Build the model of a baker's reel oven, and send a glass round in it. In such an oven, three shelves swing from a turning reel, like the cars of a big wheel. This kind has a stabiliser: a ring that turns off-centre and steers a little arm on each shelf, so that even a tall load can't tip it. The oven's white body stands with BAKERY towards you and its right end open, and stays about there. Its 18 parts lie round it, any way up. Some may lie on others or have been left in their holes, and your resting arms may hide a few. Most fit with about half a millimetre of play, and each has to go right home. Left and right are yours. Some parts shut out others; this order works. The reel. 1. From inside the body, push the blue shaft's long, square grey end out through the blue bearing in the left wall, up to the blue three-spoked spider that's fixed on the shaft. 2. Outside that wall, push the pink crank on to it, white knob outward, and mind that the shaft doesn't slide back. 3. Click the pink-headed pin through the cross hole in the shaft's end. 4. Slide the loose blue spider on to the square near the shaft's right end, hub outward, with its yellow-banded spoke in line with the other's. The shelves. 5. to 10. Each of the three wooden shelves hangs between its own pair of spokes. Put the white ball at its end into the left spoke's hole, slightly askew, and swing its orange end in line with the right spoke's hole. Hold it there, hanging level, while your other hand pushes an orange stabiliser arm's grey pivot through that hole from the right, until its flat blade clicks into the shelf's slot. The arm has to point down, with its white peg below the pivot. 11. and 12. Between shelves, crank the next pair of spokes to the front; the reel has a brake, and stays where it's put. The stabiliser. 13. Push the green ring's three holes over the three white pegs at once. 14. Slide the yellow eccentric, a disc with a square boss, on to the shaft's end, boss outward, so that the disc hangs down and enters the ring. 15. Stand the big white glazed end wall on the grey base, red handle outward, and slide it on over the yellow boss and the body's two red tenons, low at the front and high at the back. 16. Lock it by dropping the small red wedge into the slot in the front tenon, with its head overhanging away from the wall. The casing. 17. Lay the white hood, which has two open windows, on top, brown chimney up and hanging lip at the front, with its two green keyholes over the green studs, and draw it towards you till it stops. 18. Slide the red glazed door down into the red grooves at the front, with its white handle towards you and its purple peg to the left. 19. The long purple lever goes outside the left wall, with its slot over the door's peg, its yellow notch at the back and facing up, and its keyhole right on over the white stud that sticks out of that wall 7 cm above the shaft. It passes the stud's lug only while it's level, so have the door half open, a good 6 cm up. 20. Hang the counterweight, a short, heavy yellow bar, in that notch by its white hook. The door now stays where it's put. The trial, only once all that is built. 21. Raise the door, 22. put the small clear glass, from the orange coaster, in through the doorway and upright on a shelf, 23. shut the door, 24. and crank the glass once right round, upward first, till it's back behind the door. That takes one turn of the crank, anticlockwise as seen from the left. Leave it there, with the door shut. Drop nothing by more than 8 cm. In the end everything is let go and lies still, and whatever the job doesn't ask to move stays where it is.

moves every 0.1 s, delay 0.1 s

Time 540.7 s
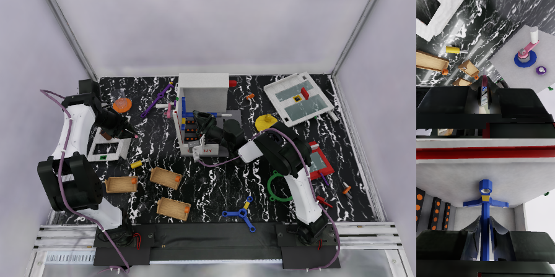C558 R482707405414502550499400502018 L432698378533589531557455569009

R491500495 L526478514480484477492
R491500495 L527479515480484477492
R491500495 L529481515479485478492
R491500495 L530482515478485478492
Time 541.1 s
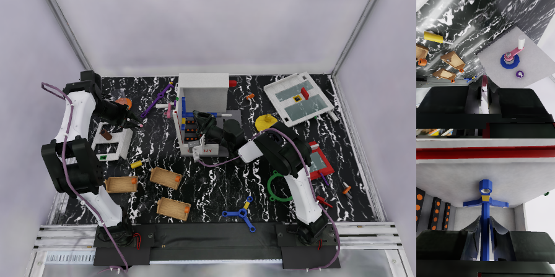C558 R482707405414502550499400502018 L437695386544586524537458583009

R491500495 L532483515476486478492
R491500495 L533484514475486478492
R491500495 L532485514475487479492
R491500495 L531486513475487480492
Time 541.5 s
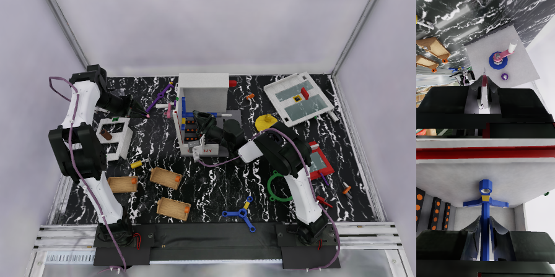C558 R482707405414502550499400502018 L442694394555582517519468593009

R491500495 L529487514476488482492
R491501495 L528490514477489483492
R491500495 L526492512478491485492
R491500495 L524493510481493487492
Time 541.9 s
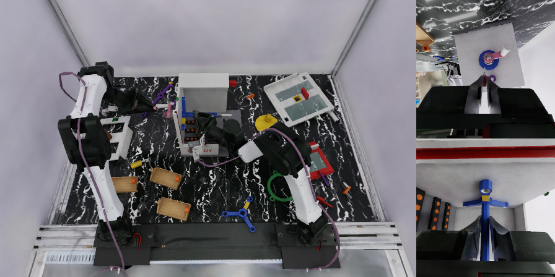C558 R482707405414502550499400502018 L448694401564576510506482598009

R491500495 L521492507483494489492
R491501495 L518489501487495491492
R491500495 L515491497489497492492
R491500495 L513493495490498493492
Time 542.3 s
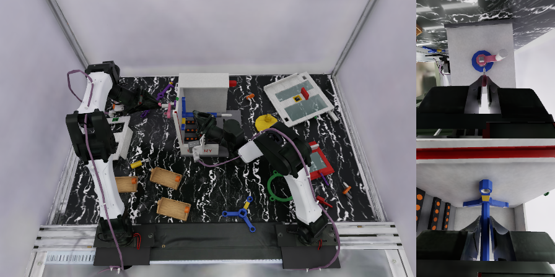C558 R482707405414502550499400502018 L451696406568573506500491600009

R491500495 L512496495491499494492
R491500495 L512499496491499494492
R491500495 L512498496492499494492
R491500495 L512498496493499494492
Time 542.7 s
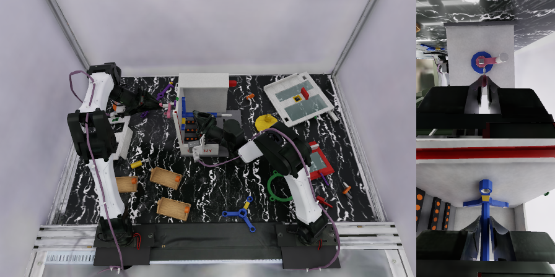C558 R482707405414502550499400502018 L452698406569572504499495600009

R491500495 L511496496494499495492
R491500495 L511496496494499495492
R491501495 L510496495494499495492
R491500495 L510496494493500495492
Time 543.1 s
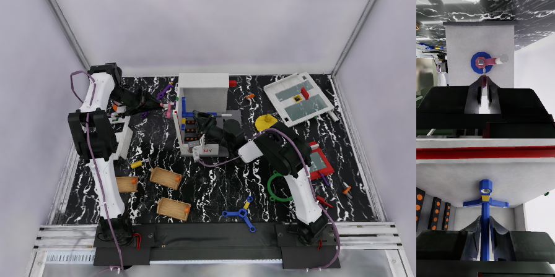C558 R482707405414502550499400502018 L452698407570572504498496600009

R491500495 L510496493493500495492
R491500495 L510496493493500495492
R491500495 L509495494494500496492
R491500495 L506494494496500497492
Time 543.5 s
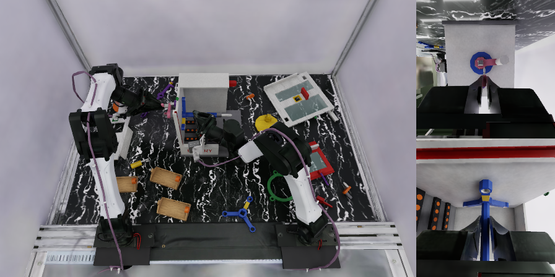C558 R482707405414502550499400502018 L454699406571570503498498600009

R491500495 L503495496497500498492
R491500495 L500496499
R491500495 L499497500
R491500495 L499499501
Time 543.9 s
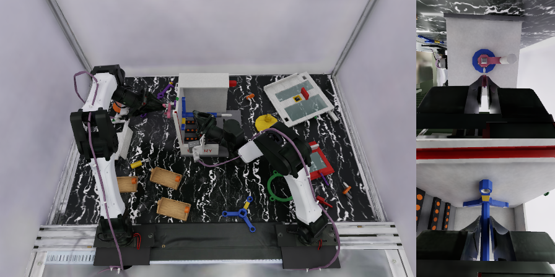C558 R482707405414502550499400502018 L455697405573568500498502600009

R491500495 L498500501
R491500495 L498500501
R491500495
R491500495
R491500495
R491500495
R491500495
R491500495 L500502502501500498492
R491500495 L501503502502500496492
R491501495 L501505502501500497492
R491500495 L500508501
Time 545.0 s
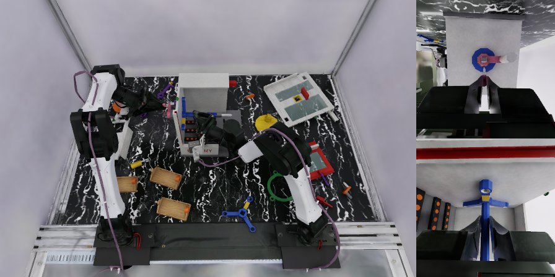C558 R482707405414502550499400502018 L455697405574568501498501600009

R491500495 L500511500
R491500495 L500513499
R491500495 L500513499
R491500495 L500513498
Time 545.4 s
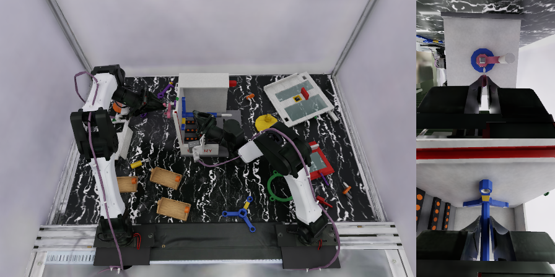C558 R482707405414502550499400502018 L456698406574567501498500600009

R491500495 L500512498499500499492
R491500495 L500511497
R491500495 L500509497
R491500495 L500507498
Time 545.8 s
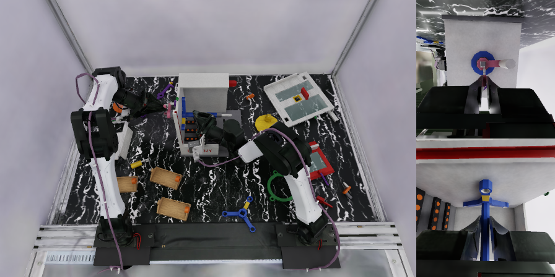C558 R482707405414502550499400502018 L456700405574567501498501600009

R491500495 L500505498
R491500495 L500505498
R491500495 L499505498
R491500495 L500505498
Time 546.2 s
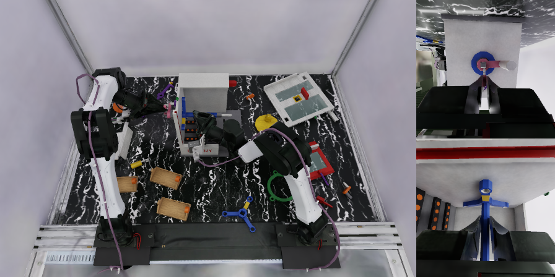C558 R482707405414502550499400502018 L456700405575566501498502600009

R491500495 L499505498
R491500495 L498505498500501503492
R491500495 L498504498499501504492
R491500495 L498504498499501504492
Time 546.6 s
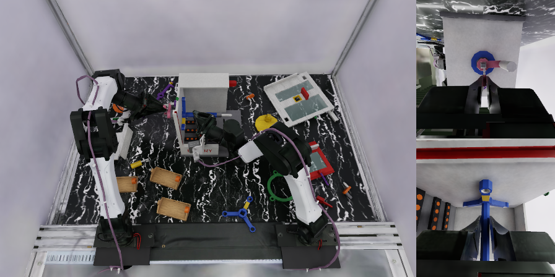C558 R482707405414502550499400501018 L456700405577564501497502600009

R491500495 L498504499500501504492
R491500495 L499503499500501503492
R491500495 L499503499500501503492
R491500495 L499503499500501503492
R491500495 L499503499500501503492
R491500495 L499503499500501503492
R491500495 L499503499
R491500495 L498503499
R491500495 L498503499
R491500495 L498503499
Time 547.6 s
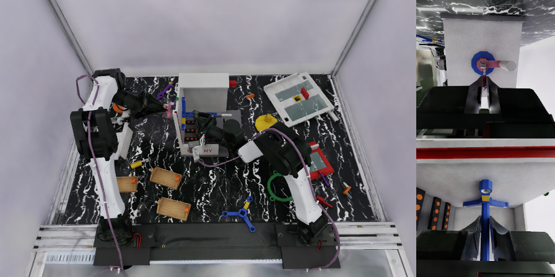C558 R482707405414502550499400501018 L456700405576565501498501600009

R491500495 L499503499
R491500495 L499500499
R491500495 L498498499
R491500495 L499500498
R491500495 L499503498498501500492
R491500495 L500503502499501499492
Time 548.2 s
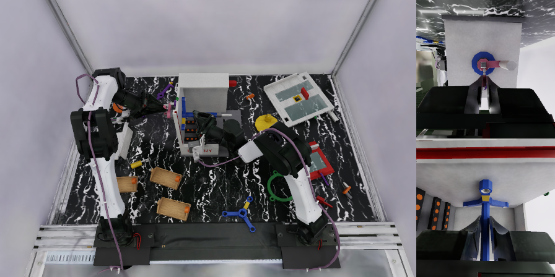C558 R482707405414502550499400501018 L455700405575566501498501600009

R491500495 L500503506500501499492
R491500495 L501503505500497498492
R491500495 L504499504500493494492
R491500495 L503494496498496493492
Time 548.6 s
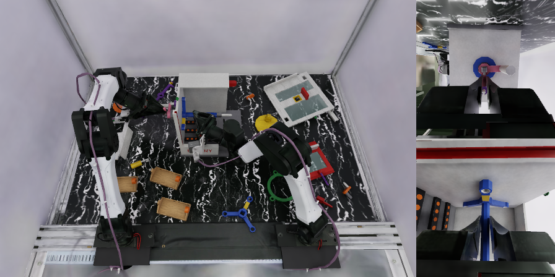C558 R482707405414502550499400501018 L455703405570571499500502600009

R491500495 L504486489497501491492
R491500495 L502486489497503492492
R491500495 L502486495498502492492
R491500495 L504487500497500492492
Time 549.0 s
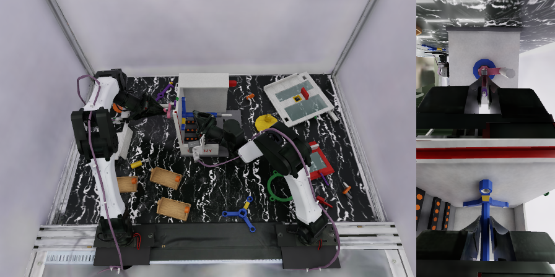C558 R482707405414502550499400501018 L455704405570572500500499600009

R491500495 L504487503496499491492
R491500495 L503487506497498491492
R491500495 L503488506498497490492
R491500495 L504487507500493490492
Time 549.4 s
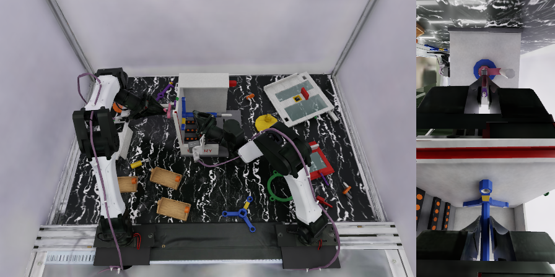C558 R482707405414502550499400501018 L455704405569572498502501600009

R491500495 L505487509502490490492
R491500495 L504488506501492490492
R491500495 L505489503501496491492
R491500495 L504489500500500491492
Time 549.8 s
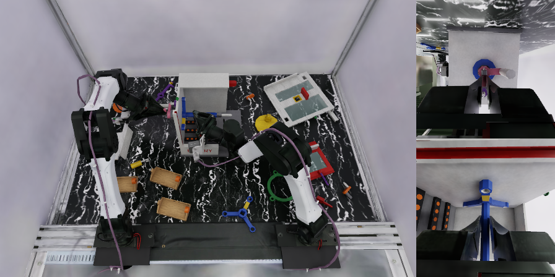C558 R482707405414502550499400501018 L455704405570572500498502600009

R491500495 L505489500500500491492
R491500495 L504489501500499491492
R491500495 L505489501499499491492
R491500495 L504489501499499491492
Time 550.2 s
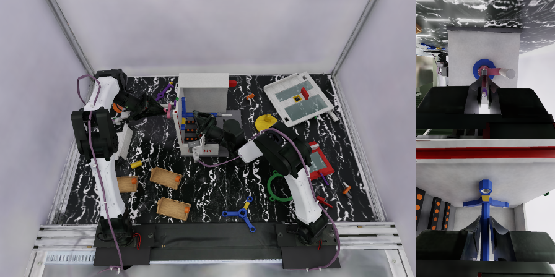C558 R482707405414502550499400501018 L455704405570572500499501600009

R491501495 L505489501499499491492
R491500495 L504489501499499491492
R491500495 L504490501499499491492
R491500495 L504490501499499492492
R491500495 L504490500499499492492
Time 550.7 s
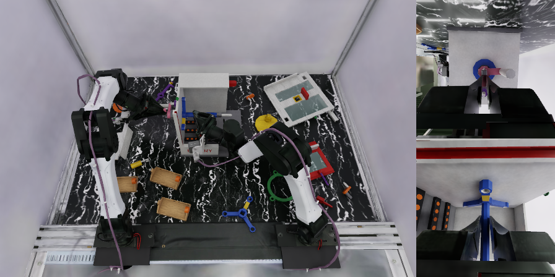C558 R482707405414502550499400501018 L455704405570571500499501600009

R491500495 L504490500499499493492
R491500495 L504490500500499494492
R491500495 L504491500500499495492
R491500495 L504491500501499496492
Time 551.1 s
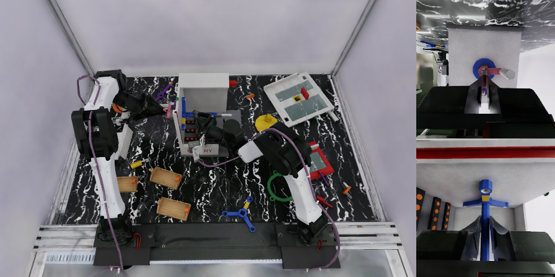C558 R482707405414502550499400501018 L455704405572569499499503600009

R491500495 L504491500501499496492
R491500495 L504492500501499496492
R491500495 L504493500501500497492
R491501495 L504495500
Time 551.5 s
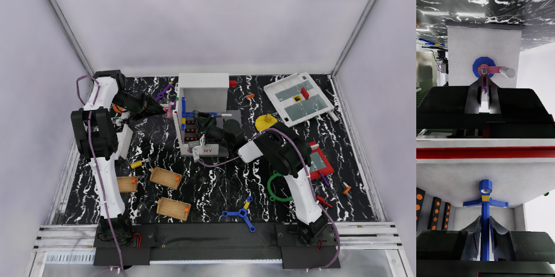C558 R482707405414502550499400501018 L455703405574568499498503600009

R491500495 L502497501
R491500495 L502497501
R491501495 L502497501
R491500495 L502498501
R491500495 L502498501
R491500495 L502498501
R491501495 L502498501
R491500495 L502498501
R491500495 L501498501
R491500495 L501498501
R491500495 L501498501
R491500495 L500501501501500501492
R491500495 L499505501501500502492
R491500495 L498507500501500503492
R491500495 L498509500501500503492
R491500495 L497511500500501504492
